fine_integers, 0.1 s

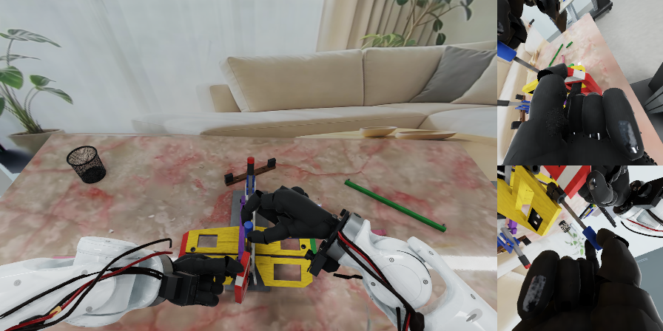R 334 -13 279, -35 93 -9, -94 -35 3, 12, tips 7 -144 184, 13 -155 178, -26 -133 97, -14 -131 88, 7 -125 77. L 292 0 190, 11 -99 1, 1 -1 -100, 27, tips -43 131 192, -35 153 185, -41 124 94, -31 126 85, -12 122 85. Camera 96 -12 689, 68 -1 -73, 0 -100 1
33424,-1347,27911,-15372,10918,14374,1183,700,-14447,18428,1344,-15451,17819,-2613,-13316,9663,-1357,-13058,8783,735,-12499,7695,29179,-5,18979,-1113,21557,-21691,2661,-4296,13147,19217,-3454,15288,18494,-4071,12370,9358,-3061,12566,8521,-1198,12245,8472

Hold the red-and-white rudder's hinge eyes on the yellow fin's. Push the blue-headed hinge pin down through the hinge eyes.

33510,-1320,26896,-15360,11003,14419,0,658,-14454,18447,1328,-15498,17853,-2613,-13316,9663,-1366,-13067,8777,734,-12500,7694,29162,4,18957,-1114,21557,-21702,1272,-4312,13158,19210,-3454,15288,18494,-4072,12371,9358,-3066,12577,8515,-1200,12250,8466
